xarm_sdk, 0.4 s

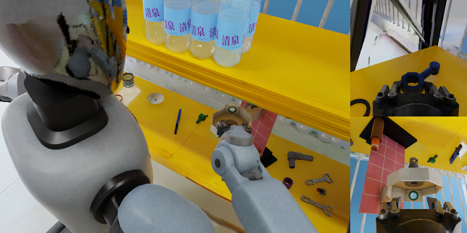R 444 1 291, 66 56 -50, -65 76 0, 56. L 285 766 16, 23 85 -48, 97 -25 1, 46. Camera -61 -361 924, 42 56 -71, 80 -60 0
right.set_servo_cartesian([443.5, 0.7, 291.3, -179.7, 59.8, -138.9])
right.set_gripper_position(459)
left.set_servo_cartesian([284.6, 765.7, 16.2, 179.1, -61.5, 76.1])
left.set_gripper_position(377)

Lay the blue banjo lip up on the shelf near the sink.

right.set_servo_cartesian([441.8, 1.7, 291.7, -180.0, 59.8, -139.0])
right.set_gripper_position(458)
left.set_servo_cartesian([283.8, 764.5, 22.3, 179.7, -61.0, 75.8])
left.set_gripper_position(293)
